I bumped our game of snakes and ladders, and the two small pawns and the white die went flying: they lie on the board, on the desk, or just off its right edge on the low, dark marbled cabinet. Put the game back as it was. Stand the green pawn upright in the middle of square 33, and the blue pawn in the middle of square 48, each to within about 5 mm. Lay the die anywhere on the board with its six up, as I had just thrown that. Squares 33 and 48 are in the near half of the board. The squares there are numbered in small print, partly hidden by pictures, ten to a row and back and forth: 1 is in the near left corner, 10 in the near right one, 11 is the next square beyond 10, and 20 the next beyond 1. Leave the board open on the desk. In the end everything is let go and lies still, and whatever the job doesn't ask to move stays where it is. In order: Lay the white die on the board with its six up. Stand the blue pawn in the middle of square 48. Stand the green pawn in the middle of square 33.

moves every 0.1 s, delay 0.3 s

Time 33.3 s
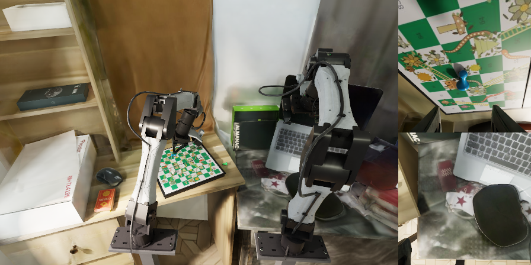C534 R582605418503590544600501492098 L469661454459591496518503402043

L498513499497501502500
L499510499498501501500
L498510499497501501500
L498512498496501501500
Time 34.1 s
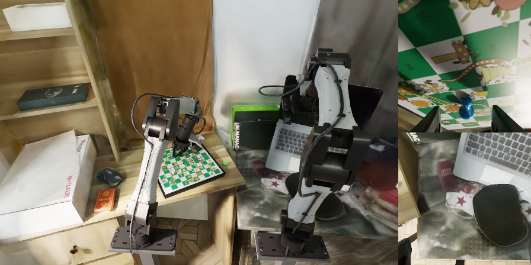C534 R582605418503590544600501492098 L468669455457590492516499401043

L499504498498500501494
L500502499499500501494
L500502499
L500502499
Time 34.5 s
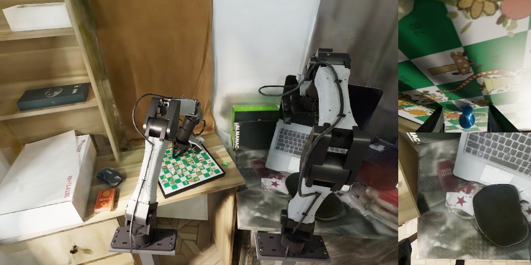C534 R582605418503590544600501492098 L468670455457590492516498401034

L500502498
L500502498
L500502498
L500502498
L500502498
L500502498
L500502498
L500502498
L500501498
L500501498
L501501498
L501502499
L500502499
hold
L501501499
L501501498
L501502499
hold
L501502499
L501502499
L501502499499500500495
L501501499499500500495
L501502499499500499494
L501502498499500499494
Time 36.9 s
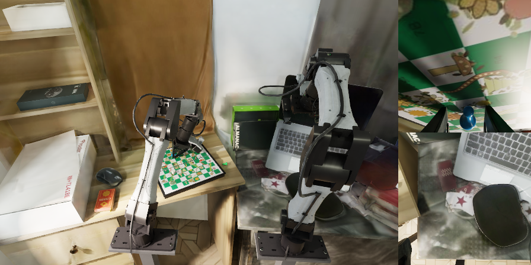C534 R582605418503590544600501492098 L468670455456589492515498401028

L501502498499500499494
L501502498499500499494
L501501498499500499494
L502501497499500499494
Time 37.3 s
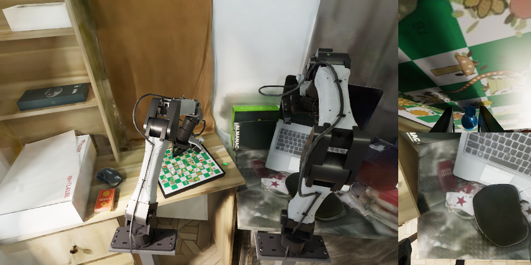C534 R582605418503590544600501492098 L468670456456589492515499401020

L502501497499500499494
L502501498499500499495
L501501498499500499495
L502502498499500499495
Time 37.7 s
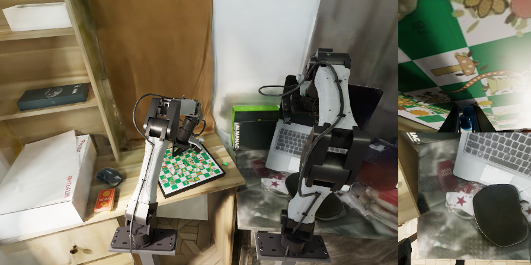C534 R582605418503590544600501492098 L468670456456589492515499401010

L502501498499500499495
L502501498499500499495
L502502498499500499495
L502497499501500498507
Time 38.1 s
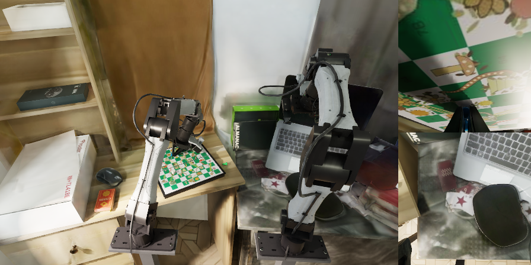C534 R582605418503590544600501492098 L468670456456589492515499401006

L502492500502500498500
L503482500504500497500
L503473502506500496500
L505468502509499494500
L507463503511498492500
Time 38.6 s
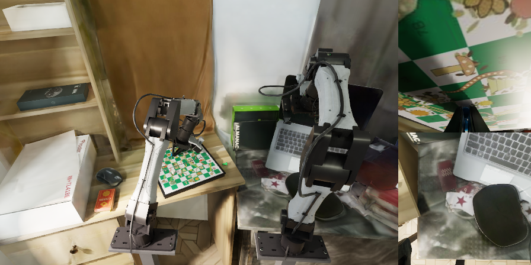C534 R582605418503590544600501492098 L468670456456589492515499401007

L510467500513495488500
L513477496514492485500
L513486491513489482500
L514490487512487480500
L514490487513487479500
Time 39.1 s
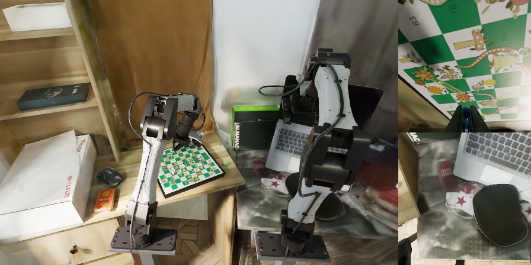C534 R582605418503590544600501492098 L470663458463593503518510402007

L515489487513486479500
L515488487513486479500
L515489487513486479500
L515490487513487478500
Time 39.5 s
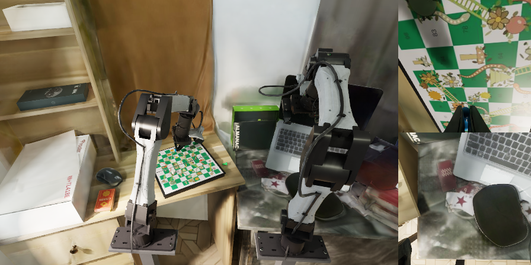C534 R582605418503590544600501492098 L474663456479597513531520407007

L515490487513487478500
L515490486512487478500
L515490486512487478500
L515491486512487479500
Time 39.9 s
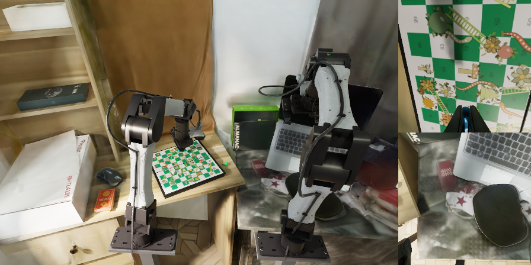C534 R582605418503590544600501492098 L478663455495596528547527416007

L515491486511487479500
L515492486511487479500
L516493486511488478500
L517493485512489478500
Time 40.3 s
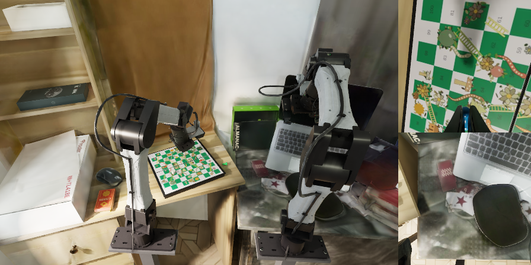C534 R582605418503590544600501492098 L481662454507590543563530428007

L518494484511489479500
L518494484511489479500
L517495485511489479500
L514496485510489480500
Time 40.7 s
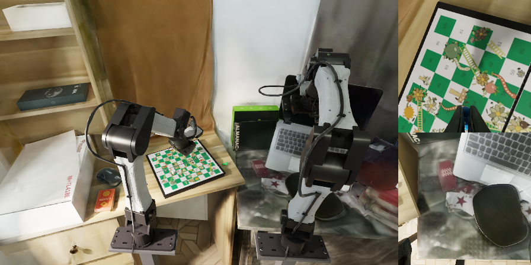C534 R582605418503590544600501492098 L485661453517579559577527442007

L512496485510488480500
L510496487511487481500
L509496487511487481500
L507498488510487482500
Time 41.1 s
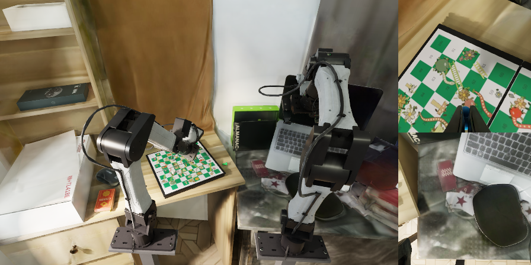C534 R582605418503590544600501492098 L490661452525564572587518453007

L505503488508487484500
L502511488504489488500
L498516488500491492500
L497513490499493495500
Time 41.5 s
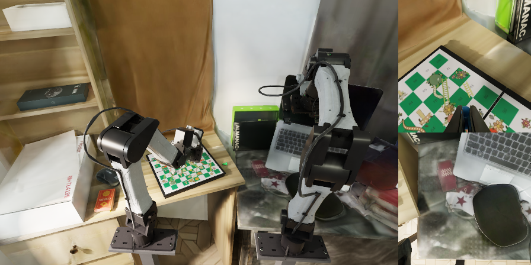C534 R582605418503590544600501492098 L495657451528545585594507466007

L498511491499495497500
L498510492499497498500
L498510492
L498508492498500500500
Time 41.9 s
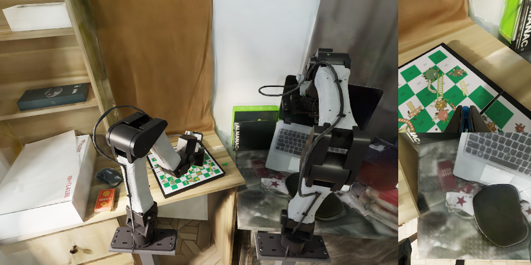C534 R582605418503590544600501492098 L495661450524542588596502473007

L499506492
L500504492
L500504492
L500504492
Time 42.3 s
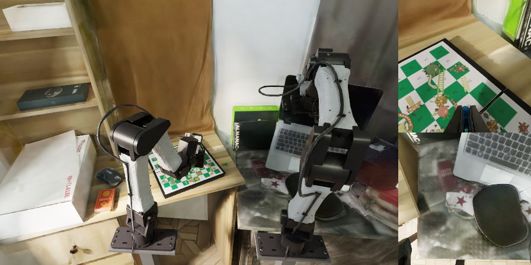C534 R582605418503590544600501492098 L495663450522543588597501475007

L500504492
L499504492
L500504492
L500502494
L501501495
L501501495
L501501495
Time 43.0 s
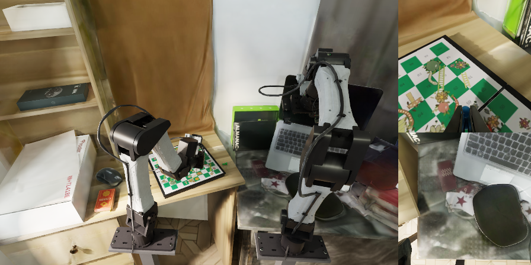C534 R582605418503590544600501492098 L494663449522543587597501475007

L501501495
L501501495
L500499496
L500498498
L500497499
L501496499
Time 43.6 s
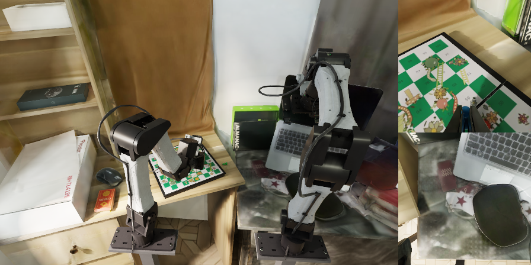C534 R582605418503590544600501492098 L494664448522544587597502474007

L501496499
L501496500
L500496500
L500496500
L500496500
L500496500
L500496500
L500496500
L500498499500499499500
L500501497499499499500
L500501498
L499503497498499500500
L499506497
L499506497498499501500
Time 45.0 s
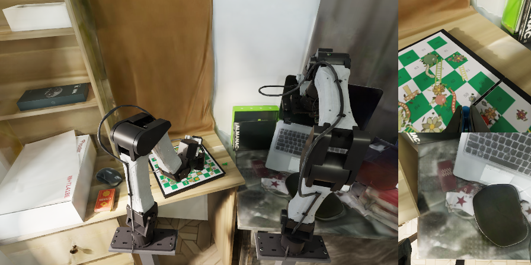C534 R582605418503590544600501492098 L495665447522545587597500475007

L499506497
L498506498498499501500
L498506498
L498506498
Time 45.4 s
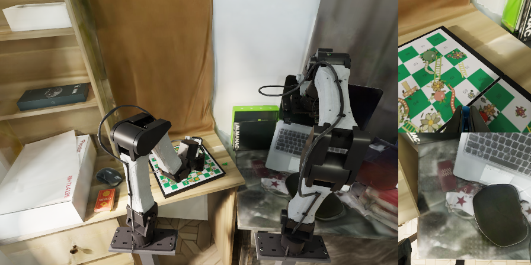C534 R582605418503590544600501492098 L495665447522545586597500475007

L498506498
L498506498
L498505498
L499505498
L499505498
L499504499
L499504499
L499504499
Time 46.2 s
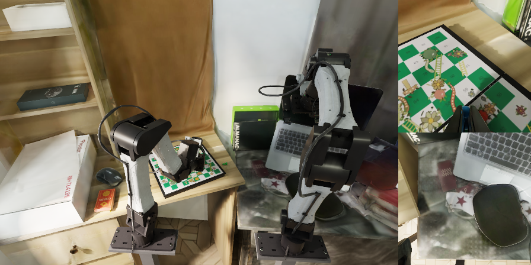C534 R582605418503590544600501492098 L495666446522546586597500476007

L499504499
L499504499
L499503499
L499502499
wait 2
L500501500499500500537
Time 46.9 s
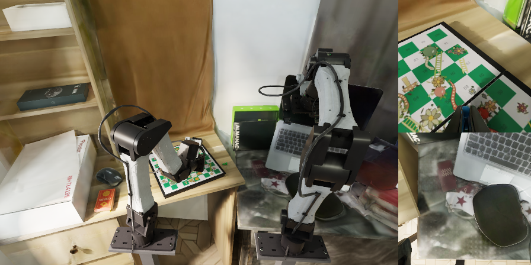C534 R582605418503590544600501492098 L494666446521547586597500476007

L500501500499500500537
L500500500500500500518
hold
hold
hold
